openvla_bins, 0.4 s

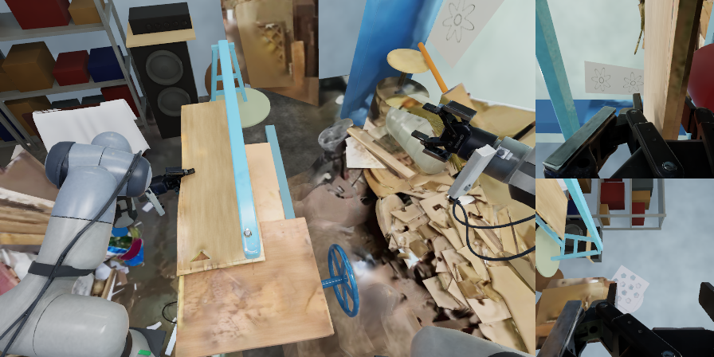R 370 -144 756, -70 -53 48, -3 -65 -76, 80. L -294 -16 1218, 93 -31 19, 4 61 79, 38. Camera 940, 0 -63 -77

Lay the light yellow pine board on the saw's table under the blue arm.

128 128 128 128 128 128 231 130 114 140 128 152 160 230
